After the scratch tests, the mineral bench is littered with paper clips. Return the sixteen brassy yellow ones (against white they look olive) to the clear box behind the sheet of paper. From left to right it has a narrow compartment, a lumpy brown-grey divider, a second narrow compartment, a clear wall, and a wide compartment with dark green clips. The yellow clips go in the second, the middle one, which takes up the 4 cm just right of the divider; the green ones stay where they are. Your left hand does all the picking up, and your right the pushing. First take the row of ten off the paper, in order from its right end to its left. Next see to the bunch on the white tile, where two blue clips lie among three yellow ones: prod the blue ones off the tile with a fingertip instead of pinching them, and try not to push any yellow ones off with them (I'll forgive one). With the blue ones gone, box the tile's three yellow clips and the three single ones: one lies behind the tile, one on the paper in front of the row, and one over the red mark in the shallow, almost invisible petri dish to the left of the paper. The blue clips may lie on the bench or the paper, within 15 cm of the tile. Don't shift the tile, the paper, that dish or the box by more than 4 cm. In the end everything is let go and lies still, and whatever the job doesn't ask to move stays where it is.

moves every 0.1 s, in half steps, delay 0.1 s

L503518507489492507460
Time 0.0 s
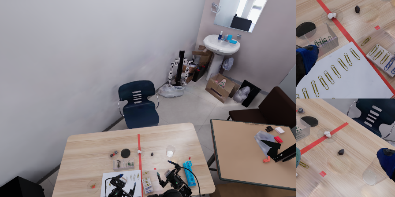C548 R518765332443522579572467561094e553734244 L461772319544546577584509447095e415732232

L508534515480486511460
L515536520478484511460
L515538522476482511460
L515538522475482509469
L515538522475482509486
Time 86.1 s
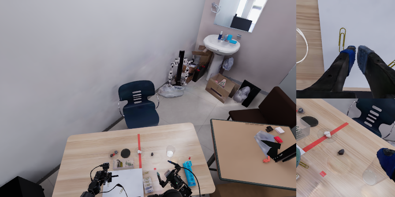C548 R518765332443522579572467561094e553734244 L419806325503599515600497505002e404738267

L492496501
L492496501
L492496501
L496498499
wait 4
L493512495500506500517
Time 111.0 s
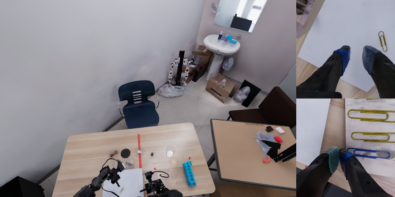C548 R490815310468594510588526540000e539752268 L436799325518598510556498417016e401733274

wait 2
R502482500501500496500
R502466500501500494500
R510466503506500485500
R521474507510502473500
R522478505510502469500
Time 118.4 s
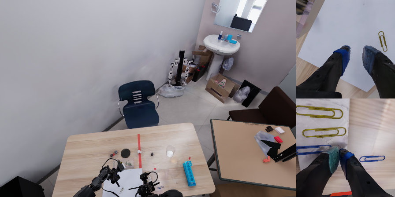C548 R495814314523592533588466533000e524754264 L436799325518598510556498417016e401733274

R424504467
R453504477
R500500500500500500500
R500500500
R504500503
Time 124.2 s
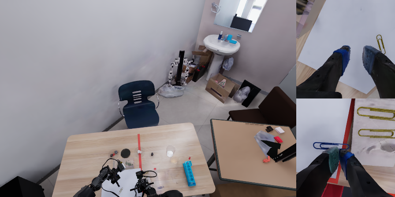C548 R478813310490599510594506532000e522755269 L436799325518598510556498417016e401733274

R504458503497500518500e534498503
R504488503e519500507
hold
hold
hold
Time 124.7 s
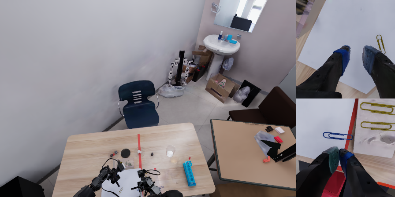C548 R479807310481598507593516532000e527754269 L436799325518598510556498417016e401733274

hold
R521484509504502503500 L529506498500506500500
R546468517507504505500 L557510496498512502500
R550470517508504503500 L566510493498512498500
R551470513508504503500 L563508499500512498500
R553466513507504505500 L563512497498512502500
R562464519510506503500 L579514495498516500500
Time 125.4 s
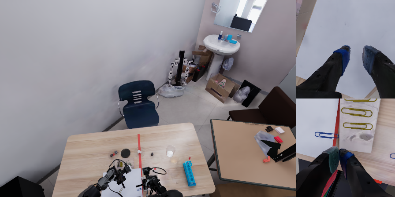C548 R488800314476596514593518531000e535753267 L448802323517598507549498413016e406738277

R541476512506504501500 L547508499500510502500
R541478512506504503500e541484498 L543510498498508502500
R549470513507504505500e551478497 L555514500499510504500
R567466524512506500500 L577516495498514500500
R540476514506504501500 L549510497498510500500
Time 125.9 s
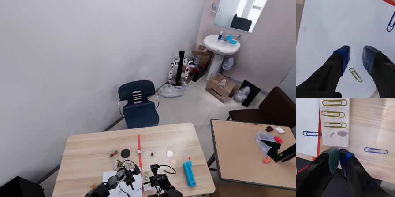C548 R500792317474594521594520529000e546749265 L463805322517598504539497408016e415744283

R542480514506502501540 L540512500499510504500
R552474515507502505540 L553516499499512506500
R568468522512506502540 L578518493498514500500
R544480514508504499528 L547512497498508500500
R542482514508504501515 L539514497497508504500
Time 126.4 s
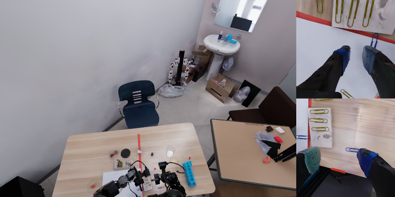C548 R512786322472592528594520527050e553743262 L478809321517599501530495405016e427748287

R554476518509504505505 L554518502499512504500
R573472525512506500500e534466485 L576520495500516500500
R547484513506504499500e523476493 L543514498500510502500
R545486510506504499500 L510506501
R552480515508504503500 L497500506
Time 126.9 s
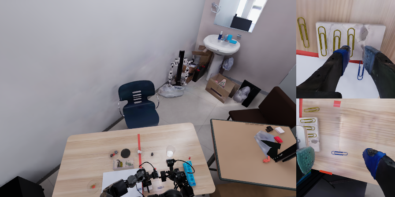C548 R523781325470589535594522526059e559738260 L490812319515599498522495403016e437750291

R562478519508506499500
R548484515506504499500
R537488509
R533490509504502501500
R529492506
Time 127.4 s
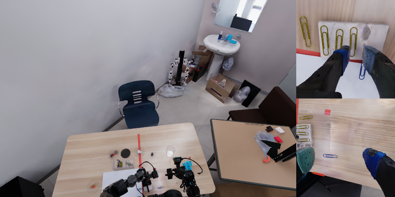C548 R533776329469586541594522525059e561735258 L490812320515599498522495403016e437750291

R526496504502502500500
R522496505
R520496505502502498500
R518494504
R518494503502502500500
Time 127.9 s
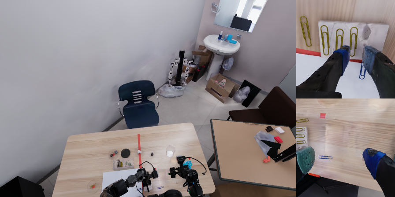C548 R538775330469585543594522524059e562734258 L490812320515599498522495403016e437750291

R518496503
R512500500
R506502499
R504502499
R504502499
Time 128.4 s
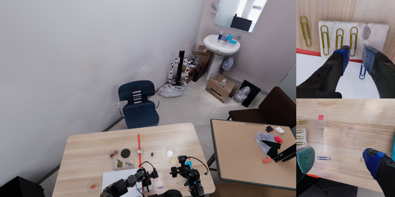C548 R540774331469584544595522524059e562733257 L490812320515599498522495403016e437750291

R504500499
R504500499
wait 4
L496518499
L494534499
L495530495
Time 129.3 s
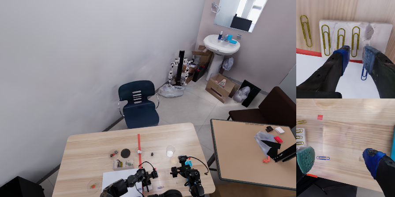C548 R540774331469585544595522524059e562733257 L488814321514599499522496403016e437750291

L503518494
L503514490
L502514488
L499510490498502498490
L501506492498502498490e504506488
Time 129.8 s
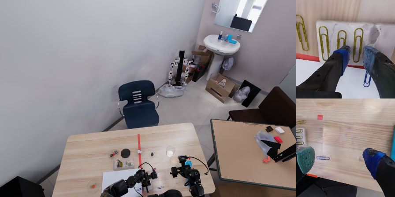C548 R540774331469585544595522524059e562733257 L488818321514599500522497402013e438750291

L501506490e504506488
L502506488
L501504490
L501506490
L503488494496494499500
L502470498498488500500
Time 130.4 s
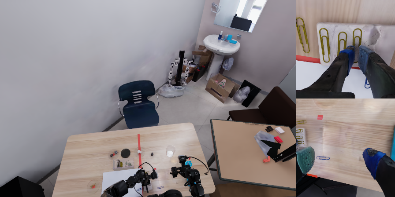C548 R540774331469585544595522524059e562733257 L488818320514599499521496402003e438750290

L484434512500476500500
L466402526503464496500
L474432525505476497500
L498472516505494497500
L505492505
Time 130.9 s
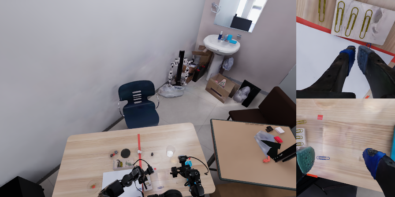C548 R540774331469585544595522524059e562733257 L483805322514599501539495408003e432750288

L503494505
L503494505
L503496505
L502496502
L502496502
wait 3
L508512497502508500514
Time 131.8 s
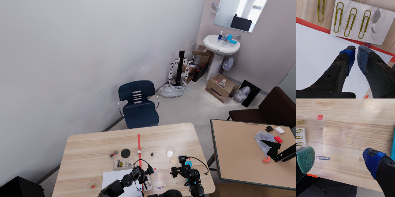C548 R540774331469585544595522524059e562733257 L483805322514599500539495408003e433750288

L517524492502514500514
L518526490500514500508
L512522490498512502500
L507520493498510502500e502494514
L509516495500510500500e500494514
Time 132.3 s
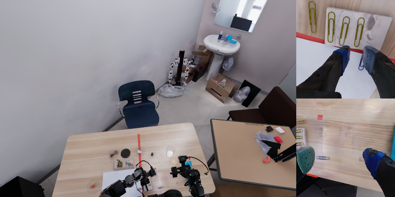C548 R540774331469585544595522524059e562733257 L486808321514599500531495405016e435750289

L504514499502508502500
L505514495500508502500
L509514495500508500500
L507512497500506500500
L503508496
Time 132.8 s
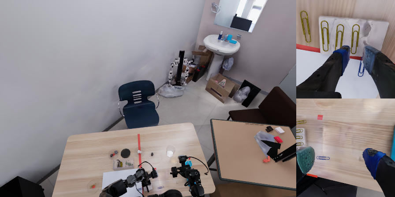C548 R540774331469585544595522524059e562733257 L489812320515599498525495403016e436750291

L500504498
hold
hold
hold
hold
hold
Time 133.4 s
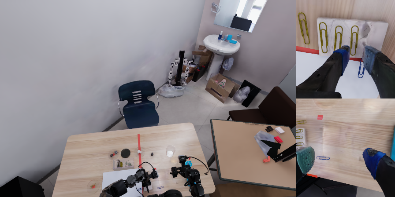C548 R540774331469585544595522524059e562733257 L489812319514599498524495403016e436750291

hold
L498518500
L498534500500502500500
L494530497
L497520495
L497516493
L493516489e503510482
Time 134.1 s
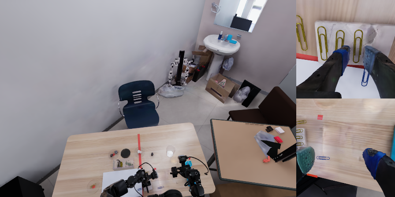C548 R540774331469585544595522524059e562733257 L489818320514599499523496403016e438750291

L493510489500500500490e501508482
L495508489496498499490
L497506490496498499495
L497506492
L497506492
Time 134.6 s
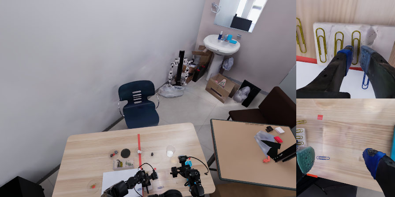C548 R540774331469585544595522524059e562733257 L489818320515599500522497402008e438751289

L495506491
L501486496496494501500
L502468500498488502500
L484432516502476500500
L464402527505464497500
L472432524505478497500
L498474512505494497500
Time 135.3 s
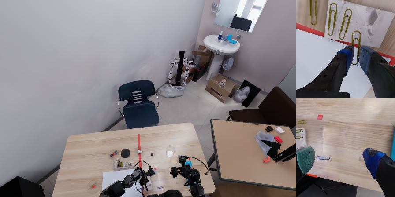C548 R540774331469585544595522524059e562733257 L484807321514599500539495408008e434751288

L503494505
L503494505
L501494504
L501496504
L501496504
